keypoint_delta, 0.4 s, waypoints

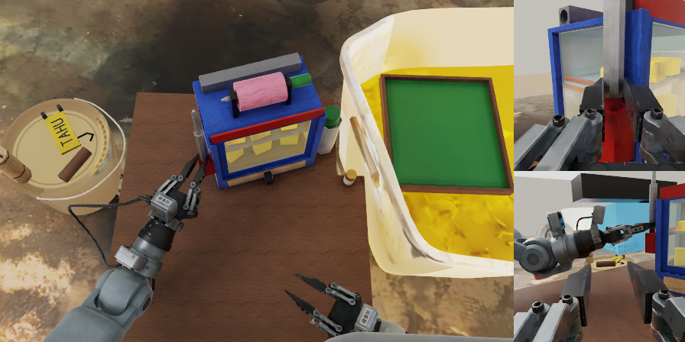R 69 829 135, -85 -14 51, 52 0 86, 33. L -107 803 377, 48 -20 86, 87 1 -48, 16. Camera 969, 0 92 40, 100 0 0

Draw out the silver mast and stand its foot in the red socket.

R500500500498500496502500504 L500507501485501508513501492
